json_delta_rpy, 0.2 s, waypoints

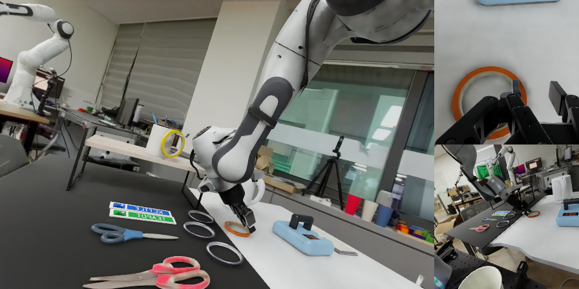R 580 -82 42, -6 -71 -70, -100 7 1, 39. Camera 50 397 264, 88 -47 0, -44 -84 30

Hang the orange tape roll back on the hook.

{"arm": {"position": {"x": 8.5, "y": -0.4, "z": -20.6}, "rotation": {"roll": 0.6, "pitch": -0.7, "yaw": 0.6}}}
